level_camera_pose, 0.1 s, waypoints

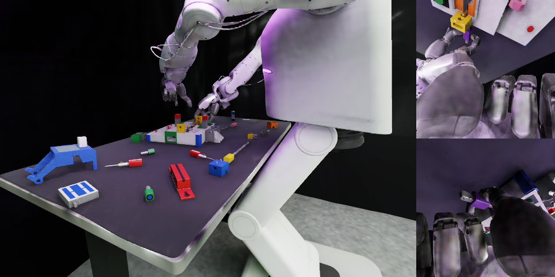R -25 209 1052, -11 96 -24, 95 3 -31, 18, tips -36 -82 196, -34 -106 195, -18 -75 99, 1 -78 90, 19 -87 80. L -130 114 1028, 24 95 18, -71 5 70, 95, tips -58 45 198, -61 157 197, -17 75 101, 3 76 93, 21 82 84. Camera 243, 0 26 97, 100 0 0
R494552513489596476595503469018t500500500i500500500m500500500r500500500l500500500 L468529507524595518429505570095t500500500i500500500m500500500r500500500l500500500

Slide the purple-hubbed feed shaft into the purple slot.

R493552511489596475595503469002
